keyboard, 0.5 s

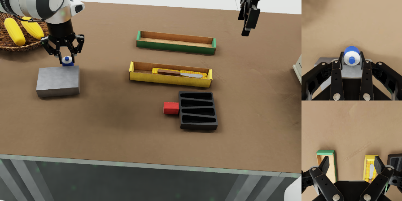R 318 546 807, 1 100 -1, -9 -1 -100, 87. L -257 679 779, 0 100 -1, 99 0 15, 38. Camera 721, 3 75 66, 100 -4 0

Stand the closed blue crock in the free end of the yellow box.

L> d58 r23 s4 e4 x38
